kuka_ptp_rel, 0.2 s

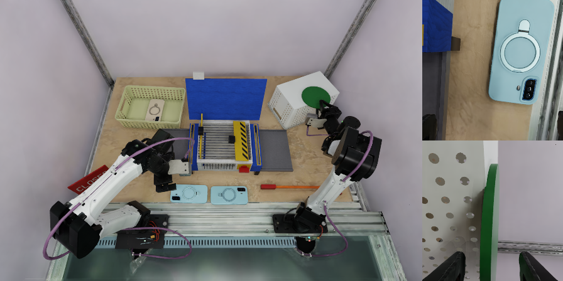R joints -29 111 44 62 -40 -93, 464 -437 145, 98 19 -6, 6 1 100, 38. L joints -32 62 52 -69 11 51, 147 178 129, 5 -26 -96, -99 -11 -2, 86. Camera -166 25 949, 50 1 -87, 0 -100 -1

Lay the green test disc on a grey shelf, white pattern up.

L: PTP_REL {A1 -2.44, A2 -0.43, A3 -1.22, A4 0.42, A5 0.02, A6 -0.59}
L: GRIP(85.7)
